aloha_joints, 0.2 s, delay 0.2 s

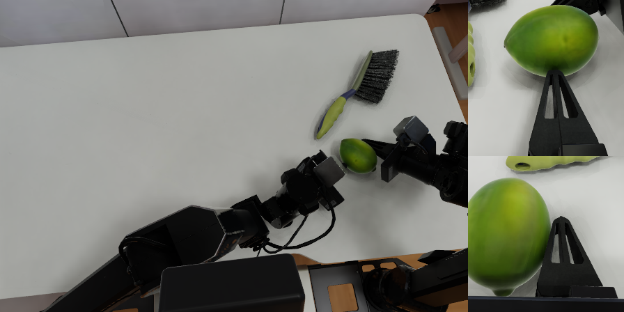R joints -25 101 -19 -28 53 -46, 296 -321 29, 66 56 -50, 63 -77 -4, 0. L joints -69 145 -82 -50 8 0, 247 -254 32, 46 -85 -25, -88 -48 0, 0. Camera 66 -7 673, 34 -4 -94, -11 -99 0
[-1.200, 2.526, -1.433, -0.876, 0.142, 0.002, 0.00, -0.441, 1.759, -0.339, -0.481, 0.932, -0.801, 0.00]

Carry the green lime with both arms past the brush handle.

[-1.207, 2.519, -1.375, -0.930, 0.142, 0.001, 0.00, -0.457, 1.790, -0.373, -0.420, 0.960, -0.837, 0.00]
